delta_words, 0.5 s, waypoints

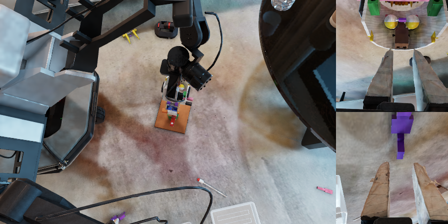R -177 914 -112, -1 92 39, -56 -33 76, 25. L 34 700 378, 6 97 23, -97 1 23, 26. Camera 987, 0 94 33, 100 0 0

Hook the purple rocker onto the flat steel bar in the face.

R right 1 down 39 away 19 tipnear 2 tipleft 2 close 1 L right 0 tipaway 0 close 1
